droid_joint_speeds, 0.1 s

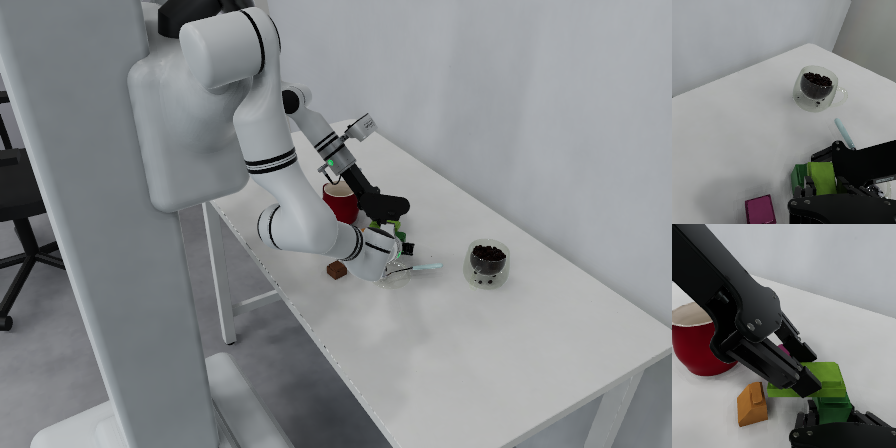R joints 5 117 -108 -54 107 28 -104, 392 -111 17, 63 54 -56, 66 -75 1, 31. L joints -40 -115 132 67 -51 -32 4, 374 -80 82, 31 -60 -74, -80 -59 13, 30. Camera -294 -915 780, 45 70 -56, 84 -55 0

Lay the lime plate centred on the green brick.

[0.00, 0.00, 0.00, 0.00, 0.00, 0.00, 0.00, 0.70, -0.10, -0.18, -0.06, -0.47, -0.01, 0.27, 0.06, 0.69]
